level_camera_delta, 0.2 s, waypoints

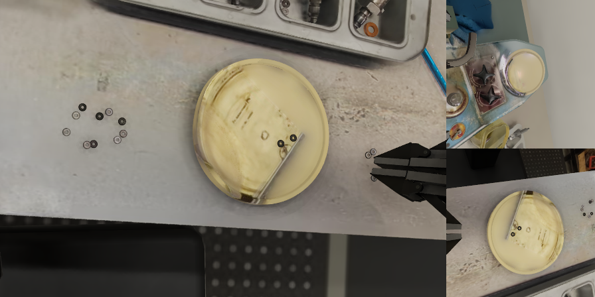R 425 646 49, -42 90 12, 27 0 96, 5. L -221 391 107, 31 57 76, 92 0 -38, 107. Camera 699, 36 93 9, 93 -36 0

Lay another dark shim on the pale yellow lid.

R472500509500500500496
